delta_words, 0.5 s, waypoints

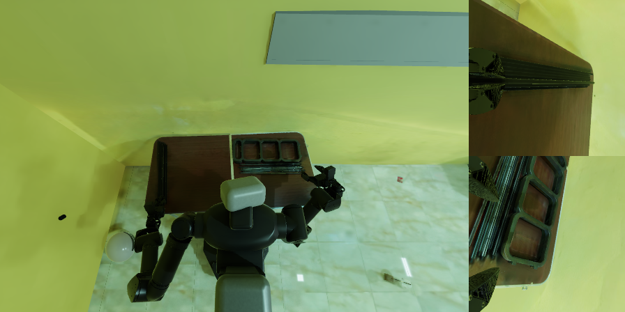R 490 1127 412, -27 58 77, 94 0 34, 92. L -485 1273 247, -11 58 81, 99 0 14, 7. Camera 1325, 1 92 40, 100 -1 0

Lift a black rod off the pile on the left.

L up 23 away 1 tipaway 0 close 7
